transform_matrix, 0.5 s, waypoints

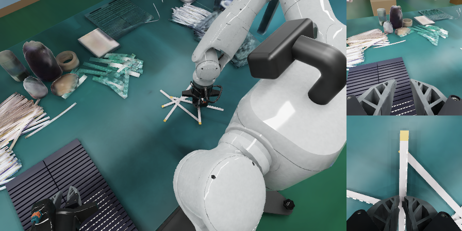R 277 -133 23, -1 2 -100, 70 71 1, 8. L 250 416 255, 75 -30 -58, -36 -93 0, 19. Camera -9 310 798, 36 -36 -86, -71 -71 0
right matrix: -0.712 0.702 -0.013 0.277 0.702 0.712 0.021 -0.133 0.024 0.006 -1.000 0.023; gripper: 0.008
left matrix: 0.546 -0.364 0.755 0.250 -0.209 -0.931 -0.298 0.416 0.811 0.004 -0.584 0.255; gripper: 0.019

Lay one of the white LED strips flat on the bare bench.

right matrix: -0.718 0.696 -0.013 0.276 0.696 0.718 0.019 -0.133 0.023 0.005 -1.000 0.030; gripper: 0.000
left matrix: 0.545 -0.364 0.755 0.250 -0.210 -0.931 -0.297 0.416 0.811 0.003 -0.585 0.256; gripper: 0.018
